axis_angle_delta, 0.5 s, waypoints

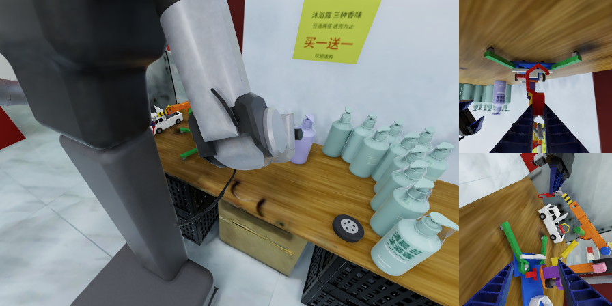R 239 -116 156, 8 93 -36, 51 27 81, 59. L 232 171 135, 56 -58 -59, 72 70 -1, 14. Camera -279 -440 585, 69 33 -64, 44 -90 1

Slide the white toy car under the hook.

right position: 4.5 -5.8 0.3; rotation: -0.90 -0.41 -0.15 19.1; gripper: 6.0
left position: -1.1 1.2 1.3; rotation: 0.26 -0.96 -0.09 0.5; gripper: 2.9
